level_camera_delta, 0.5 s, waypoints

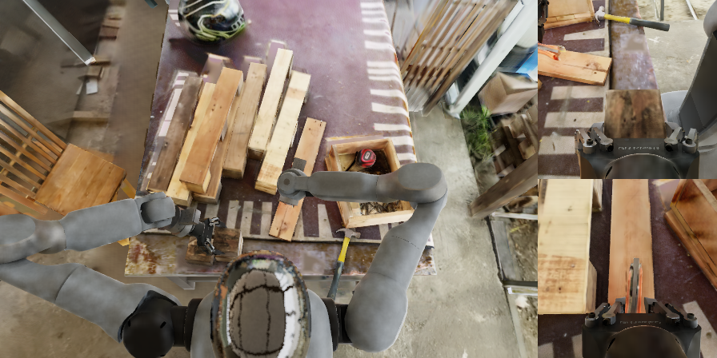R 114 1212 530, 12 93 35, 95 -1 -31, 28. L -132 1160 314, 59 81 -7, -10 -1 -99, 82. Camera 1282, 1 90 43, 100 -1 0

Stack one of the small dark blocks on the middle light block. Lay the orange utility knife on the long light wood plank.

R499523503501499500485 L500516500501501501482
